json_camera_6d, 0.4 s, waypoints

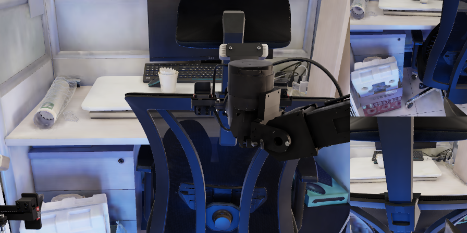R 117 -50 705, 5 -34 94, 100 1 -5, 88. L -284 147 664, 17 -15 97, 98 -3 -18, 88. Camera 510, 0 -93 -37
{"right": {"position": [0.117, -0.050, 0.705], "rotation": [-0.011, -0.939, -0.343, 0.998, 0.008, -0.055], "gripper": 0.088}, "left": {"position": [-0.284, 0.147, 0.664], "rotation": [-0.060, -0.988, -0.140, 0.983, -0.034, -0.180], "gripper": 0.088}}

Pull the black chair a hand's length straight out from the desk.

{"right": {"position": [0.116, -0.058, 0.709], "rotation": [-0.008, -0.938, -0.347, 0.998, 0.014, -0.062], "gripper": 0.088}, "left": {"position": [-0.284, 0.147, 0.664], "rotation": [-0.060, -0.988, -0.140, 0.983, -0.034, -0.180], "gripper": 0.088}}
